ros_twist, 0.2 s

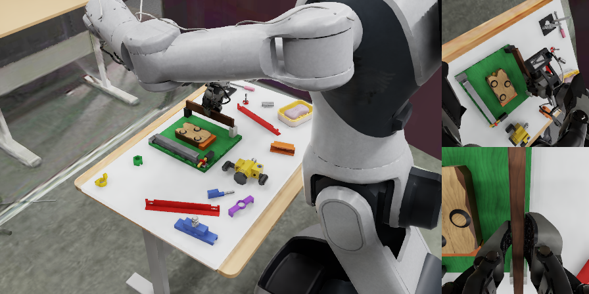R 468 -99 68, 26 -1 -97, -4 -100 0, 13. L 613 41 313, 27 -64 -72, -42 -75 51, 108. Camera -219 846 883, 43 -64 -64, -83 -56 0

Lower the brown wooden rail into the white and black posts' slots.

right_twist: {linear: {x: -0.001, y: -0.001, z: 0.003}, angular: {x: -0.05, y: -0.01, z: -0.01}}
right_gripper: {position: 0.000}
left_twist: {linear: {x: 0.000, y: 0.000, z: 0.000}, angular: {x: 0.00, y: 0.00, z: 0.00}}
left_gripper: {position: 0.109}
